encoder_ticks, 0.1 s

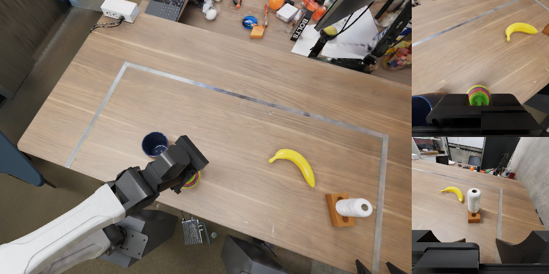R joints -79 86 54 -59 -61 -97, 173 -463 99, 86 18 -49, 26 -96 10, 74. L joints -32 70 47 -31 0 0, 242 100 89, 49 -31 -82, -53 -85 1, 10. Camera 160 2 770, 30 10 -95, 32 -95 0
1153,3021,2664,1373,1355,940,74,1686,2848,2581,1693,2053,2049,10

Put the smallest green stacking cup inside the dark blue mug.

1153,3021,2664,1373,1355,940,74,1684,2860,2579,1703,2052,2046,10
